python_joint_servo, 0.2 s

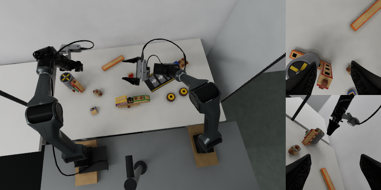R joints 18 120 -74 -66 -64 -2, 381 59 205, 27 96 -7, 71 -15 69, 88. L joints 4 107 -96 -10 66 20, 435 330 171, 26 -12 -96, -18 -98 7, 62. Camera -46 -5 908, 37 -2 -93, -9 -100 -2
right.servo_j([0.313, 2.094, -1.285, -1.152, -1.120, -0.041])
right.gripper.move(0.088)
left.servo_j([0.076, 1.869, -1.671, -0.180, 1.155, 0.340])
left.gripper.move(0.062)

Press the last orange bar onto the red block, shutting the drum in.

left.servo_j([0.047, 1.921, -1.702, -0.284, 1.138, 0.552])
left.gripper.move(0.054)
